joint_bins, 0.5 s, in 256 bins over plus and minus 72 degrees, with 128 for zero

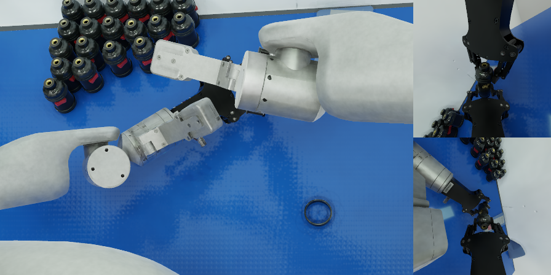R joints 90 43 -119 -113 61 43 -15, 447 -85 132, 52 23 -82, 85 -20 49, 39. L joints -46 24 100 -72 -21 -15 25, 485 -61 76, 67 -72 -18, -67 -48 -56, 35. Camera 5 -202 861, 42 22 -88, 10 -98 -19

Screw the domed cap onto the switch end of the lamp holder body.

126 125 128 132 127 126 128 0 128 128 128 128 128 128 128 0
